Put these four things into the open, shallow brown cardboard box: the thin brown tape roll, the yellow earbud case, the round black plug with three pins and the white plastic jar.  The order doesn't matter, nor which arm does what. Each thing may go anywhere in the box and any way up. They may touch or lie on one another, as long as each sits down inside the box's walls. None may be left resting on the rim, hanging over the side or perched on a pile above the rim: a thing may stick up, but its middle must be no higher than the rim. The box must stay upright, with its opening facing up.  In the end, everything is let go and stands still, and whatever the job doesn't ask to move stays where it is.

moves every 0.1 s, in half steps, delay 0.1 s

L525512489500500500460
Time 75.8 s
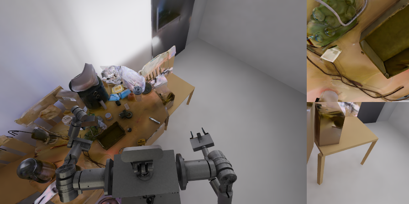C559 R582794358492538592593469521082e602769230 L376781361498600499600503509082e363757323

R503504500 L551524480500502500460
R503504500 L586542463501502498464
L610552454501502498482e542546476
L619558448501502498492e539542477
L615558447
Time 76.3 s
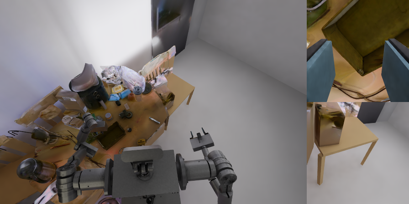C559 R582794358492537592593469521082e602769230 L395791353498600499599502510034e373765319

L619558448
L619558448500504497500
L620558446e559534469
L620558444e562530466
L606552449500502497500
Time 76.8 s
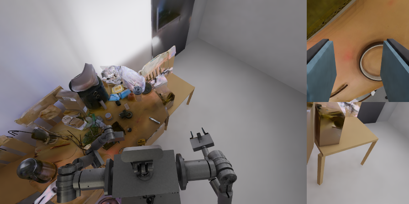C559 R582794358492537592593469521082e602769230 L426807339498600500599502510033e389776311

L597546454
L567532469
L544520480e540512472
L521508491e527508480
L508500496
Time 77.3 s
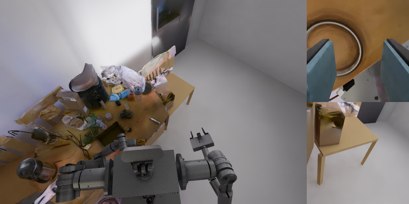C559 R582794358492537592593469521082e602769230 L444816331499600499600501510033e401780304

hold
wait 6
L502526484
L501550468
L497564473
L497568488e497524443
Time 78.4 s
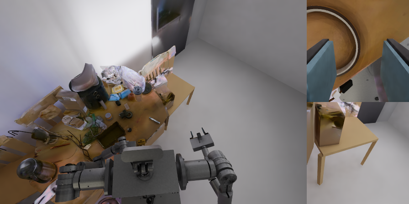C559 R582794358492537592593469521082e602769230 L445823328500600500600500509033e400783299

L496552495e510522445
L500536493
L501518498
L500506500e504502491
Le506502492
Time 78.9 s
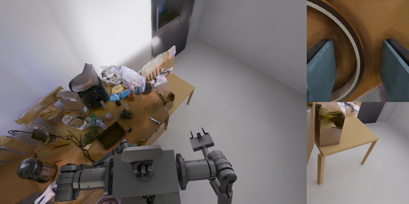C559 R582794358492537592593469521082e602769230 L444833326499600500600501509033e399786291

hold
hold
hold
L500500500500500500467
L500498500500500500467
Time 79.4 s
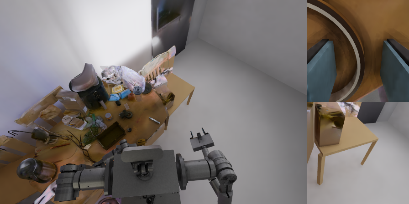C559 R582794358492537592593469521082e602769230 L444833327499600500600501509026e400786290

L500500500500500500482
L500500500500500500494
L500500500500500500494
L500500500500500500494
L500472500
L500444500
